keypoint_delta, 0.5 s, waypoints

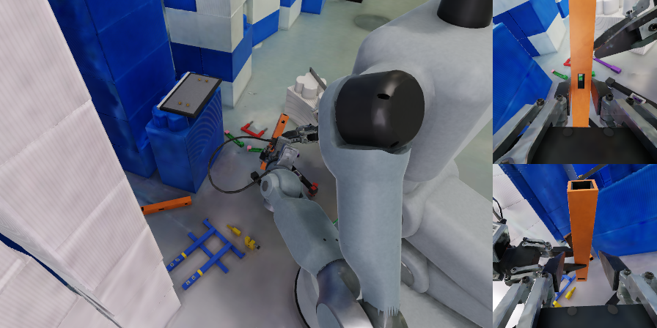R 121 716 752, -98 16 -9, -2 43 90, 49. L 87 743 734, -1 43 90, 94 31 -13, 24. Camera 1000, 0 75 67, 100 0 0

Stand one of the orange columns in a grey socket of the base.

R481504499500500504499496496 L500500500477493503522508497
